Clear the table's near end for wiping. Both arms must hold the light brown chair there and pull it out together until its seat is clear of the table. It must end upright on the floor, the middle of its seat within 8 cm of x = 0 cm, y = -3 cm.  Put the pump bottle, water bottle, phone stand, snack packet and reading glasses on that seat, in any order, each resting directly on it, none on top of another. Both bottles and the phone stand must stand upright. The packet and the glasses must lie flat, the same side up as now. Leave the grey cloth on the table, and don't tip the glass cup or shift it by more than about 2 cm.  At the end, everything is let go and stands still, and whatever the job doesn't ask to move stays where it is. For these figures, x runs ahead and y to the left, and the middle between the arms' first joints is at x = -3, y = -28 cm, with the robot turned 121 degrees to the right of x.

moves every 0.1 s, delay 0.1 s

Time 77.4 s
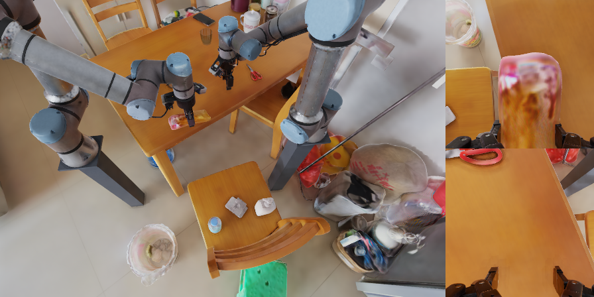C561 R510699455500600500524500403069 L471696389499600502471497596062

L535552398
L533566408501498500490
L532577416
L528589429
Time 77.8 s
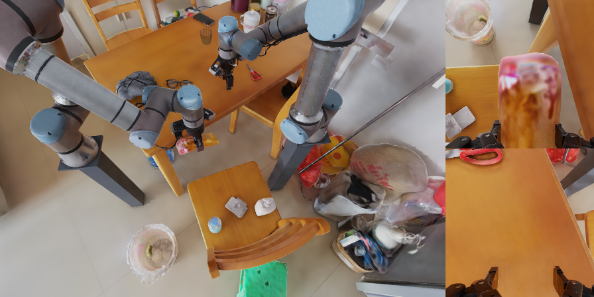C561 R510699455500600500524500403069 L480708365499600503470497595062

L525598440500498500490
L520606453
L516612463
L512616473
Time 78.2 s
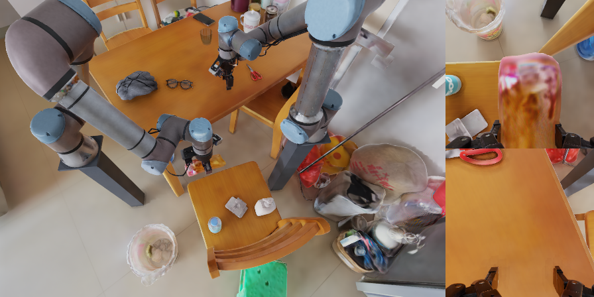C561 R510699455500600500524500403069 L486732352499600503468497595062

L509619480
L505618486
L503617490
L501606494
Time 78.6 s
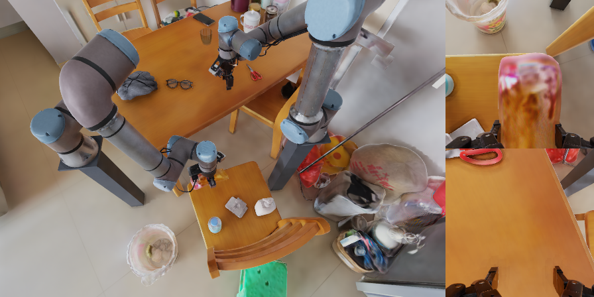C561 R510699455500600500524500403069 L489759348499600503468497595062

L499596497
L498580498
L498567499
L498552499
